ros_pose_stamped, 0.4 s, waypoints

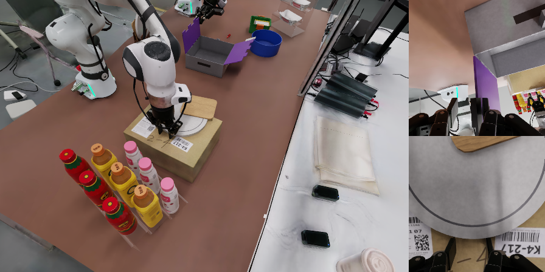R 524 -712 157, -1 0 -100, 100 -2 -1, 45. L 251 107 172, -9 -88 -47, 95 -22 22, 34. Camera 846 -1122 841, -22 55 -80, 90 44 6
right_pose: {position: {x: 0.5241, y: -0.7115, z: 0.1574}, orientation: {x: -0.714, y: -0.700, z: 0.002, w: 0.002}}
right_gripper: {position: 0.0445}
left_pose: {position: {x: 0.2509, y: 0.1072, z: 0.1722}, orientation: {x: 0.703, y: 0.490, z: -0.337, w: 0.390}}
left_gripper: {position: 0.0339}

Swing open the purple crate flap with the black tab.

right_pose: {position: {x: 0.5269, y: -0.7124, z: 0.1564}, orientation: {x: -0.714, y: -0.700, z: 0.004, w: 0.003}}
left_pose: {position: {x: 0.2168, y: 0.1023, z: 0.1620}, orientation: {x: 0.795, y: 0.324, z: -0.285, w: 0.428}}
left_gripper: {position: 0.0345}
